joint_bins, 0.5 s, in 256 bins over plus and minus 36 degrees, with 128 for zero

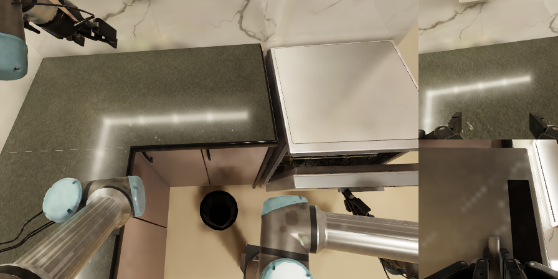R joints 0 -14 90 -59 -37 -109, 395 -560 709, 68 70 19, -19 -7 98, 16. L joints -75 -55 -112 -77 84 -168, 383 302 1280, 45 10 -89, 19 -98 -1, 88. Camera 33 -155 1662, 40 21 -89, 33 -94 -7

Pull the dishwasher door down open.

117 140 117 137 115 119 0 128 128 128 128 128 128 255
